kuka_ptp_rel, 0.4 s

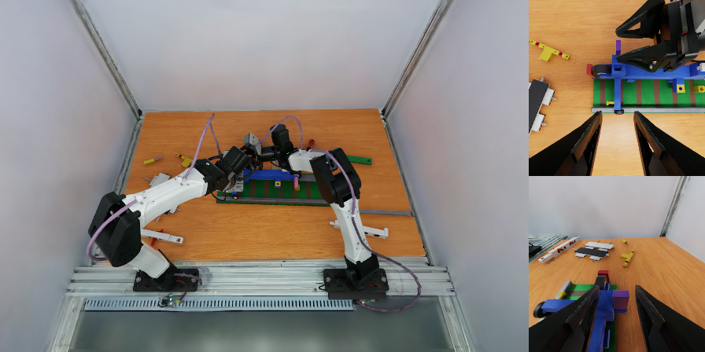R joints 28 134 86 21 -58 -23, 424 86 97, 2 97 -24, 100 -2 -1, 47. L joints -43 87 65 -43 -19 -36, 298 103 141, 51 -4 -86, -5 -100 1, 42. Camera -173 -9 944, 52 0 -85, 0 -100 0

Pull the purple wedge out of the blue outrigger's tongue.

R: PTP_REL {A1 0.05, A2 0.21, A3 0.07, A4 0.11, A5 0.10, A6 0.05}
R: GRIP(46.3)
L: GRIP(42.4)
